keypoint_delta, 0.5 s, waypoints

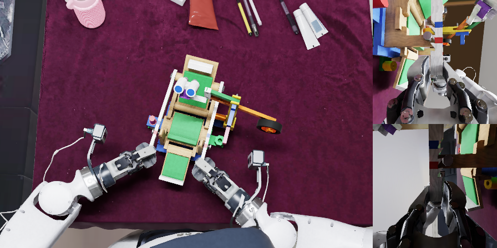R 30 1175 193, -71 0 71, -1 100 -1, 20. L -83 1178 224, 87 6 49, 7 -100 0, 20. Camera 1326, 0 97 24, 100 0 0

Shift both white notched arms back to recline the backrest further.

R500510506500516499500476501 L501508507501516497503476499
